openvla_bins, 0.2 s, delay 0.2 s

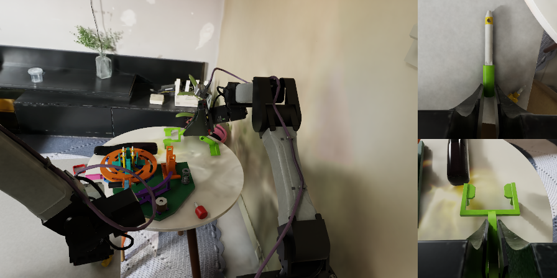R -73 -26 963, -98 19 2, -9 -55 83, 10. L -254 252 646, -29 32 90, 94 -8 33, 13. Camera 560, 11 -83 -55

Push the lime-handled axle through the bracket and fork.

129 115 104 128 127 127 0 127 108 112 126 127 130 0
